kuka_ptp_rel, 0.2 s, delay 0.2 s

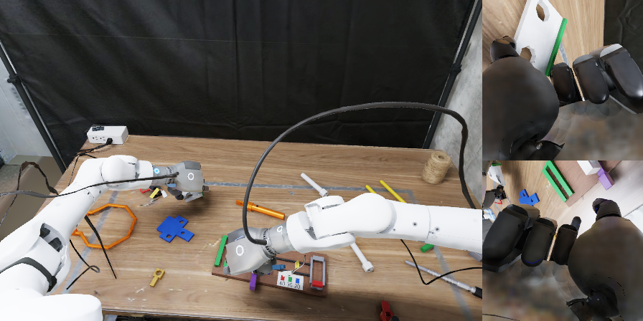R joints 11 -56 -88 -136 -51 20 34, 346 44 135, 52 -8 -85, -12 -99 2, 29, tips -72 -144 230, -69 -180 230, -31 -138 134, -12 -143 127, 7 -146 125. L joints 12 45 44 -68 107 -43 32, 653 229 64, 58 19 -79, 43 -90 10, 61, tips -58 138 222, -60 212 221, -18 147 127, 0 152 117, 17 159 112. Camera -65 50 836, 75 2 -66, 4 -100 1

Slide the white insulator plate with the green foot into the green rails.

R: PTP_REL {A1 -0.68, A2 4.46, A3 -1.38, A4 -2.15, A5 -7.09, A6 -1.12, A7 4.41}
R: GRIP(37.7)
R: SET_thumb({thumb_x -0.6, thumb_y 1.1, thumb_z 0.2})
R: SET_index({index_x -0.5, index_y -1.5, index_z 0.3})
L: PTP_REL {A1 2.49, A2 -2.30, A3 -6.94, A4 -0.98, A5 -16.61, A6 -4.89, A7 -20.52}
L: GRIP(42.7)
